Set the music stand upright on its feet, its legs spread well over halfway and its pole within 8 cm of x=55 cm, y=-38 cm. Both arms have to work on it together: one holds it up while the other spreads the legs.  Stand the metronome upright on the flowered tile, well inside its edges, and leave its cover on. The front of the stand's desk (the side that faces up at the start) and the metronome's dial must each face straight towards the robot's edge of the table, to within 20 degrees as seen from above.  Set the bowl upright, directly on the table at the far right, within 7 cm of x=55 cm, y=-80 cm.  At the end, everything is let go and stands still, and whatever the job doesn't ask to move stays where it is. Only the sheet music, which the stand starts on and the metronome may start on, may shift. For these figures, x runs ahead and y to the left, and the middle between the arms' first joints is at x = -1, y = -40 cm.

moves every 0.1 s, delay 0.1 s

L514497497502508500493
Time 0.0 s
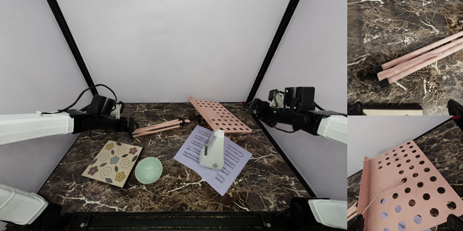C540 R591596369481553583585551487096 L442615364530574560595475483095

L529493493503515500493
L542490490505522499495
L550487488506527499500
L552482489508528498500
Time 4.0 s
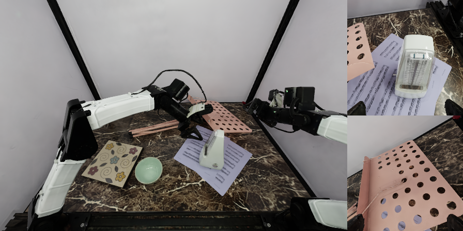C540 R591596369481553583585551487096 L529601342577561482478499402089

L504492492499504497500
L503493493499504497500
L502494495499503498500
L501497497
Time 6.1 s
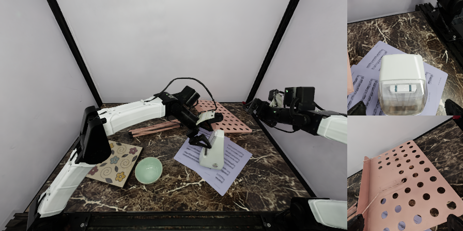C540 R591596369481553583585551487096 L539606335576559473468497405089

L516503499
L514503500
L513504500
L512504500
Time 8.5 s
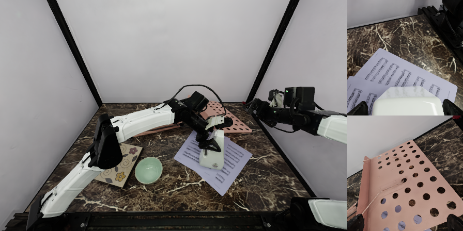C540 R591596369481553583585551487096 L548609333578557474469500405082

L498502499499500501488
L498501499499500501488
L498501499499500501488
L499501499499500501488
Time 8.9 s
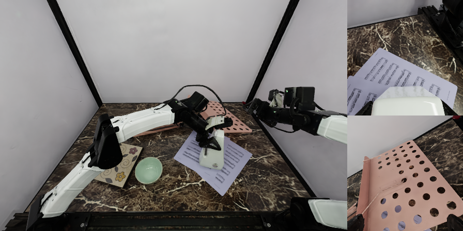C540 R591596369481553583585551487096 L548610333578557474469499405065

L499501499499500500488
L499501499500500500488
L499501499500500500494
L499501499500500501494
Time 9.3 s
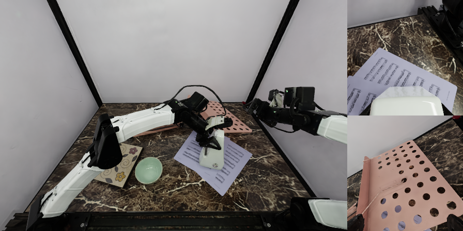C540 R591596369481553583585551487096 L548610333578557474469499405060

L499500499500500501494
L499500499500500501504
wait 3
L503478501503501493500
L508455503507502486500
L507438503508503484500
L507422502509503481500
L507422502509503481500
L508428503509503481500
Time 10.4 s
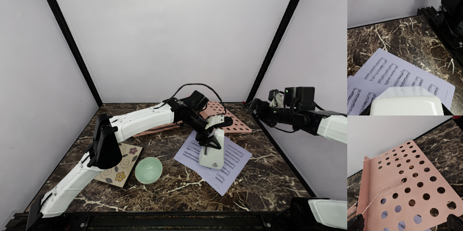C540 R591596369481553583585551487096 L547607333578557474469500405060

L499428500508500483500
L489422497507497484500
L490423498507497484500
L496415501509498481500
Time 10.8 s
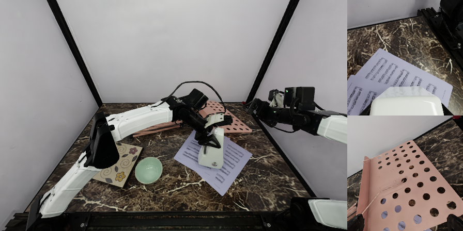C540 R591596369481553583585551487096 L545607332577559475471497404060

L506410505511500477500
L508419505511501478500
L507426505510501479500
L507427505510501479500
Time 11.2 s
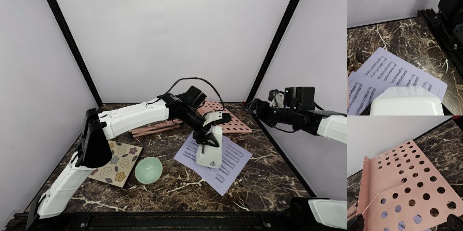C540 R591596369481553583585551487096 L543603332578559476472498404060

L507429504510501480500
L494427501509495481500
L481433500507489484500
L468450500504483488500
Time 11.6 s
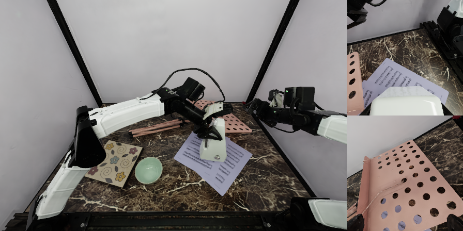C540 R591596369481553583585551487096 L543589331584551481474506404060

L464469507502478492500
L473488514501479494500
L474501522500477497500
L472506527500475498500
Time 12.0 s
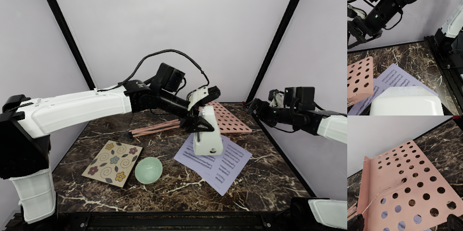C540 R591596369481553583585551487096 L530573327590544493489508401060

L473508528500476498500
L468500529501475497500
L467491530502474495500
L472491529502477495500
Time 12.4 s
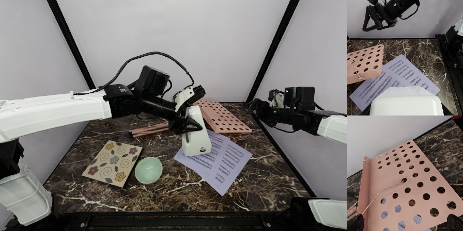C540 R591596369481553583585551487096 L519574329589545508507504400060

L469492529502476496500
L467495530501475496500
L470502528501476498500
L466505528500475499500
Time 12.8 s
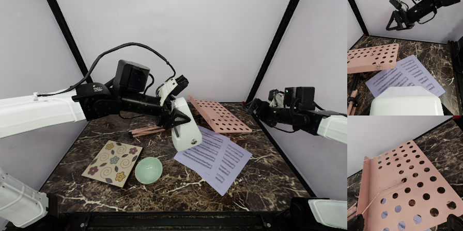C540 R591596369481553583585551487096 L507567332588542524525503403060

L464504527500474498500
L466508526499476499500
L462510525499475499500
L460511526499474500500
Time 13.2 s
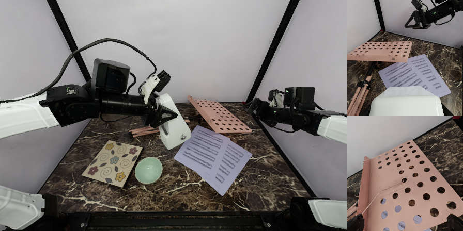C540 R591596369481553583585551487096 L496564334583540539542501409060

L461515525499475501500
L458517525498474501500
L456519527498473501500
L457522526498474502500
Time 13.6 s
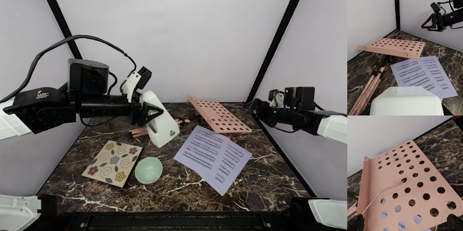C540 R591596369481553583585551487096 L483562335576538552557498418060

L455523527497473502500
L454523528497473502500
L456524528497474502500
L454525528498473503500
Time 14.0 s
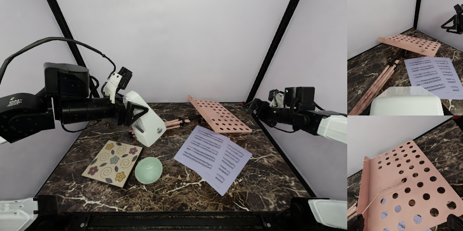C540 R591596369481553583585551487096 L470563337566539564571495430060

L453526527498472503500
L458525526498474503500
L456527524497472503500
L454528523497471503500
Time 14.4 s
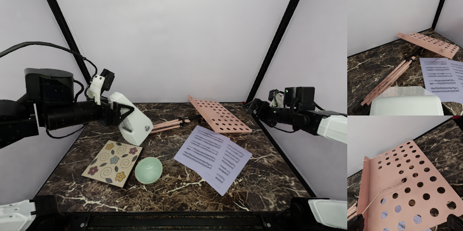C540 R591596369481553583585551487096 L457565339554539575583493444060

L459529521497474503500
L458534517496472503500
L457538514496471503500
L463538513496473503500
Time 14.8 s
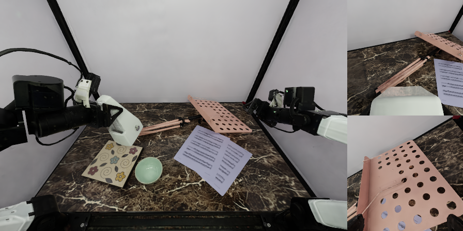C540 R591596369481553583585551487096 L445568340540540582591490460060

L464543508495473504500
L466546505496473504500
L466550502496473504500
L469555500496475505500
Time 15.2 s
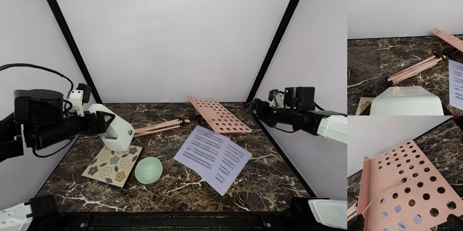C540 R591596369481553583585551487096 L436576338526543586596486478060

L472555501496477505500
L478542505498481506500
L483539508498485507500
L487535510499487508500
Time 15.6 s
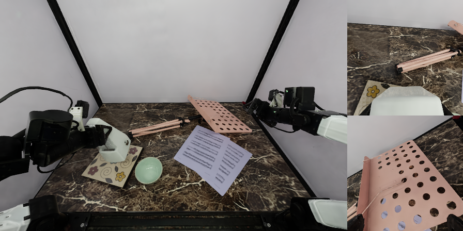C540 R591596369481553583585551487096 L431588335517548586598485490060

L490531511500489508500
L489531509499490510500
L489527508499491512500
L488526507498491512500
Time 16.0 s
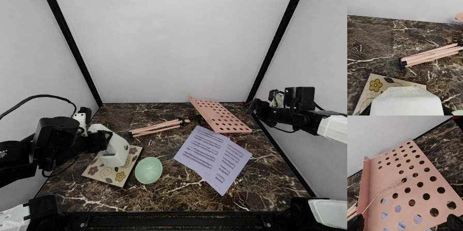C540 R591596369481553583585551487096 L430595334514551585599486492060

L488527506498492513500
L487528506497492514500
L487530505496492514500
L486530505496492515500
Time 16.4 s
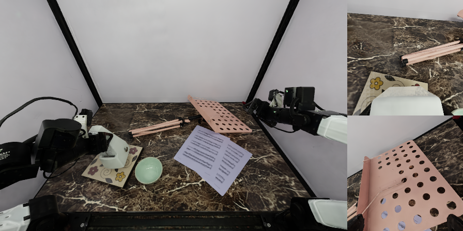C540 R591596369481553583585551487096 L429597333513553584599487492060

L486531504496492515500
L486532504495492516500
L486530504496492515500
L487526505497492514500
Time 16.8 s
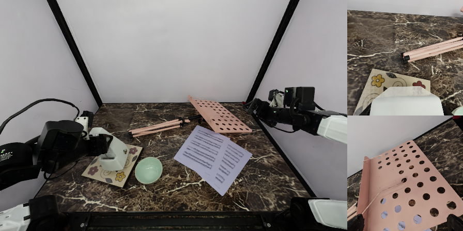C540 R591596369481553583585551487096 L429599333512555583599489493060

L487523506498493513500
L487522506498493513500
L487522506498493513500
L487522506498493513500
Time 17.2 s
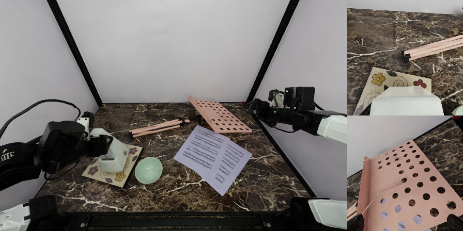C540 R591596369481553583585551487096 L429600333512556582599490493060

L487519506499493513500
L488511506501493510500
L490501506503494507500
L493496505504495504500
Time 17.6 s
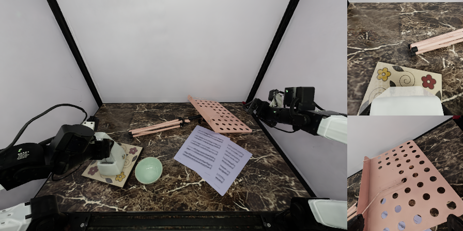C540 R591596369481553583585551487096 L427606333504560580600498496060

L495497503503497502500
L498497502
L499498501
hold
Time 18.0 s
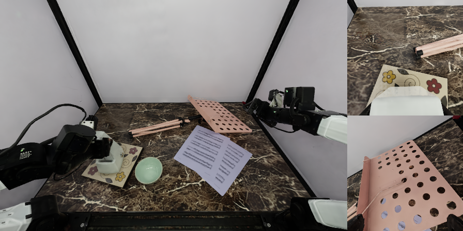C540 R591596369481553583585551487096 L426605334500558582600501499060

hold
hold
hold
R500500500500500500460 L500509495496502502526
R500500500500500500460 L499519491492503504526
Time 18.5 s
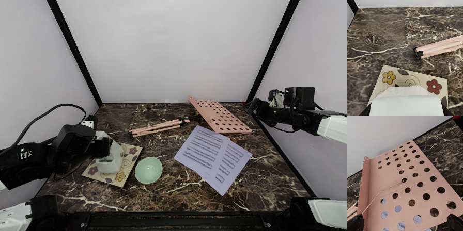C540 R591596369481553583585551487089 L426605334500557582600501500063

R500500500500500500465 L499505490491504505520
R500500500500500500489 L498494489489504506500
R500500500500500500493 L498487489489504506500
L500477490490505506500
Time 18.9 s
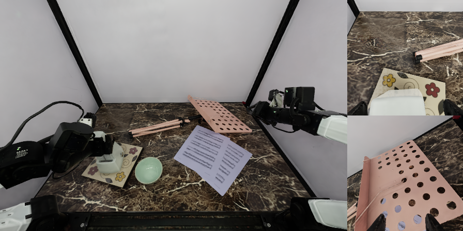C540 R591596369481553583585551487047 L426600335500555584600499500085

L499480489488505509500
L497489488487505510500
L503490495486511515500
L507492500485516520500
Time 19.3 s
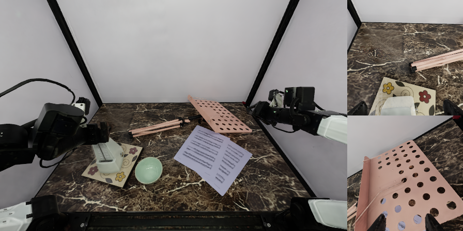C540 R591596369481553583585551487047 L427586336502553585600498499085

L518500509485522524500
L527509514486525523500
R486502506498496497500 L532527512487526521500
R472503512495492494500 L537533512489526517500
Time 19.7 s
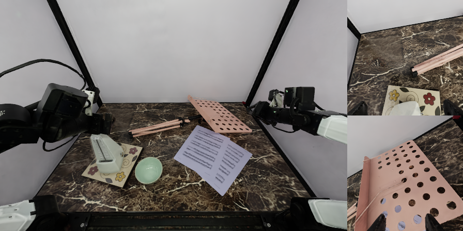C540 R591596369481553583585551487047 L432580342503556583598515487085

R463504517493489492500 L538531512492524513500
R457501520493487490500 L539533513493523511500
R460499519494488489500 L540537513494523510500
R462501517494488488500 L540541512494523510500
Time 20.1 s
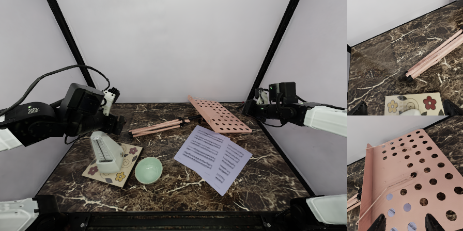C540 R579598374475560576589546493047 L441584348510557582592527470085

R462503517493488488500 L540543512493523511500
R462504517492488487500 L541541512493522511500
R462504516492488487500 L540539512494522510500
R461505515492487487500 L539537512494522510500
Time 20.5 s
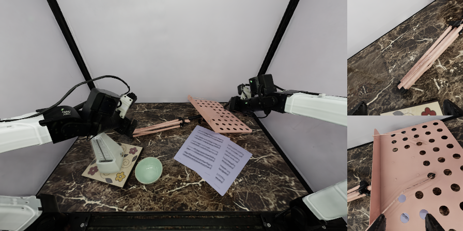C540 R566599380471567568593537503047 L451592354516558580583536457085

R461506514492487487500 L539533512495523509500
R462508513492487487500 L539531513495522509500
R462509513491487487500 L539530514496522509500
R462511511491486487500 L539527515497522508500
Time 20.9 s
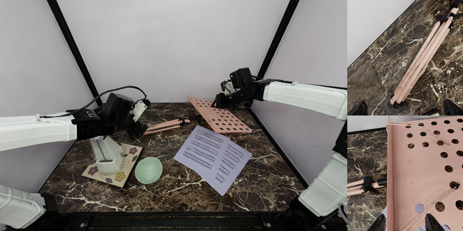C540 R553600387470574560595528513047 L461600360522559578571545446085

R464511511491487487500 L538528514497522507500
R477509504493490490500 L538532514497523507500
R490507497494494493500 L539535514497524508500
R501505492496497495500 L535533512496522507500
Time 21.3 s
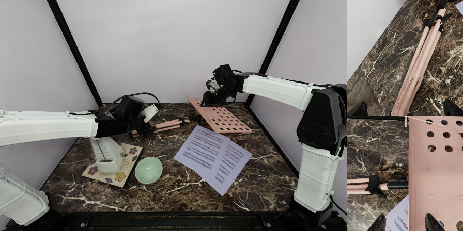C540 R541603392470580551595521523047 L470607366528559576559552438085

R503499495498499496500 L536533512497523507500
R502497498 L536531511497522507500
R501496499 L535530511497522506500
R500496500 L526526505495518505500
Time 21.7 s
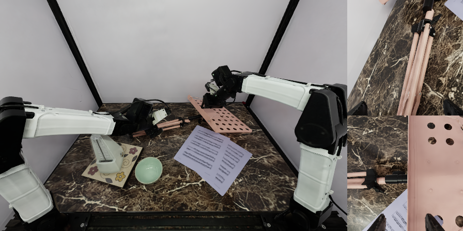C540 R542604390472583548595519523047 L479614372534559573544558432085

R499498500 L522524502494516504500
L519521502494514504500
L520521503494514504500
R498501500 L518524501493513504500
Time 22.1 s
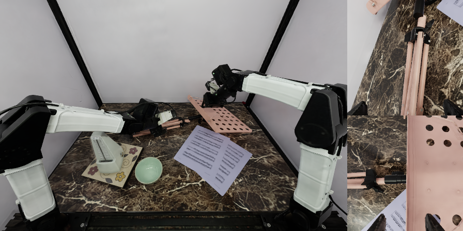C540 R542603390473583549596517524047 L485617376538559571535562430085

L514525498492512504500
L512523497492511503500
L511522496492511503500
L511521497492510502500
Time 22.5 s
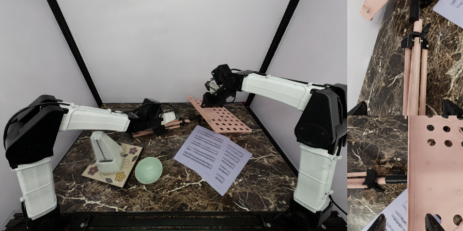C540 R542603390473583549596517524047 L488619378540560570529564429085

L511522497492510502500
L510522495491509502500
L507521494491508502500
L505519492491507501500
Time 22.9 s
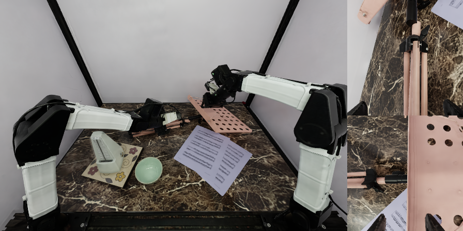C540 R542604390473583548596517524047 L490620380541560569525565428085

L504518491491507501500
L504519491490507501500
L504519491490507501500
L503518491491506501500
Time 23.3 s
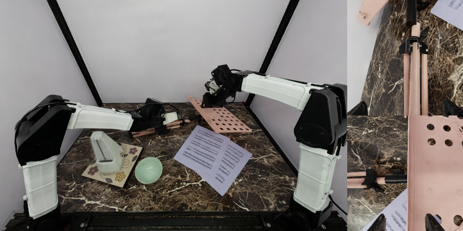C540 R542604390473583548596517524047 L491621380542560568524565428085

L501517490492505501500
L501512490494504501500
L502507492496503501500
L500504495
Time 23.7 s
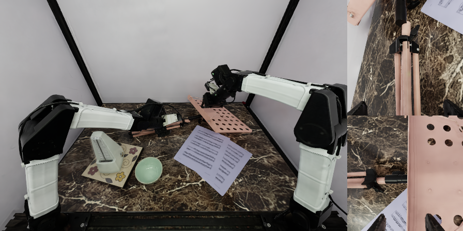C540 R542604390473583548596517524047 L491624378545564563521560423085

L500502498
hold
hold
hold
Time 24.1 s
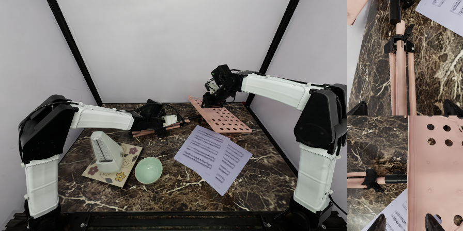C540 R542604390473583548596517524047 L491625377545566561520559422085

R495512507 L508502509500499500494
R491522514 L515505515500499500494
R490524515 L516505516500498499488
R489525516 L513508514500499500488
R490518515 L509508510500499500488
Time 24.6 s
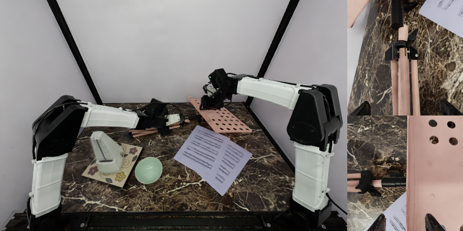C540 R541610393474584547596517524047 L495627381545566561520559422074

R490512515503500502500 L509507512500498499488
R491507514503501502500 L507505509501499499488
R492507512502501502500 L506503508501499499488
R493506510 L506501508501499499488
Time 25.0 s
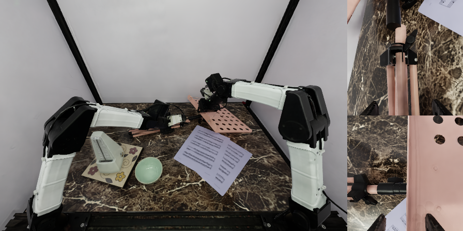C540 R539616396474585547596517524047 L497631384544567560519558421057

R494505509 L507499509502499498488
R494506508 L506499509502499498488
R494506508 L505501508501499499492
R494505508 L506500509
